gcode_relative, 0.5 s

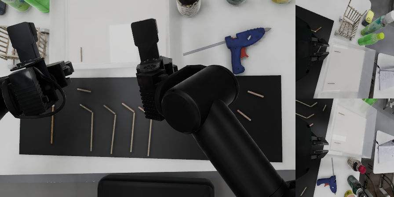R 571 -118 124, 41 7 -91, 15 -99 -1, 19. L 568 132 127, 36 9 -93, 21 -98 -1, 20. Camera 444 -207 862, 5 16 -99, -1 -99 -16

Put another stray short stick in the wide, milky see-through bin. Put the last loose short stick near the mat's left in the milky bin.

T1 G91 G1 X-37.5 Y-88.0 Z-31.7 A-0.4 B6.6 C21.7 S20.2
T2 G91 G1 X-23.2 Y2.1 Z-32.6 A-1.3 B5.4 C25.4 S20.8
